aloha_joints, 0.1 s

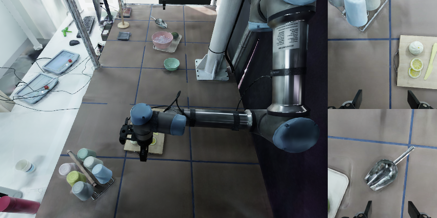R joints 76 -101 108 -83 130 15, 426 -712 188, 0 -3 -100, 9 -100 3, 71. L joints -87 -84 -97 -96 -133 -6, 463 819 220, 3 5 -100, -3 -100 -5, 88. Camera 366 1118 1010, 2 -57 -82, -100 -3 0
[-1.516, -1.460, -1.691, -1.667, -2.327, -0.096, 1.00, 1.319, -1.765, 1.885, -1.454, 2.276, 0.253, 0.81]

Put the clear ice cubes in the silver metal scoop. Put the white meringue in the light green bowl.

[-1.396, -1.550, -1.605, -1.765, -2.332, -0.278, 1.00, 1.119, -1.718, 2.000, -1.461, 2.222, 0.516, 0.67]
